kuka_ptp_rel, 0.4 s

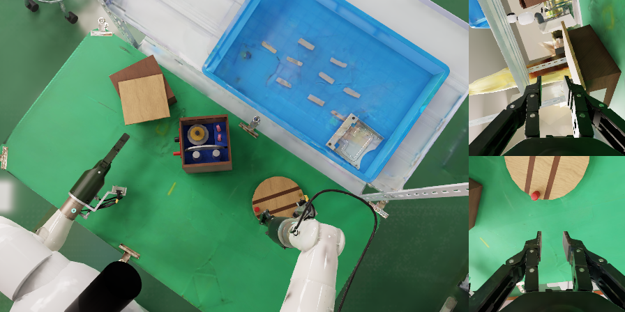R joints 139 -60 -127 60 -48 -79 127, 394 -206 189, -6 20 -98, -33 -93 -17, 29. L joints -12 58 73 -54 -75 92 -140, 355 310 116, 100 2 0, 0 28 -96, 29. Camera 329 -141 1539, 13 10 -99, 60 -80 0

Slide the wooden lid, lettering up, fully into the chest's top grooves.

R: GRIP(29.5)
L: PTP_REL {A1 -1.14, A2 5.66, A3 -7.66, A4 0.95, A5 1.58, A6 -5.21, A7 -6.11}
L: GRIP(28.0)
